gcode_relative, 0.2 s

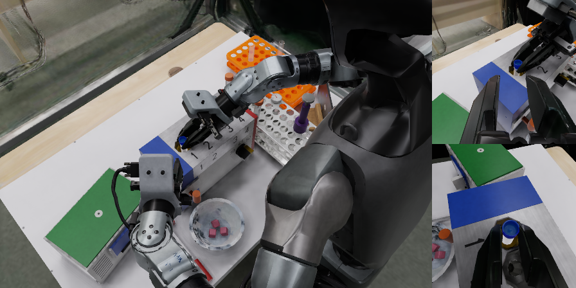R 280 117 147, 23 80 -56, 96 -29 -2, 14. L 228 190 209, 69 -66 -30, -69 -73 0, 27. Camera -75 345 773, 41 -36 -84, -66 -75 0

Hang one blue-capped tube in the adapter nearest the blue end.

T1 G91 G1 X0.2 Y-1.1 Z-0.9 A-0.1 B0.1 C-0.6 S9.5
T2 G91 G1 X0.0 Y0.0 Z0.0 A0.0 B0.0 C0.0 S26.3
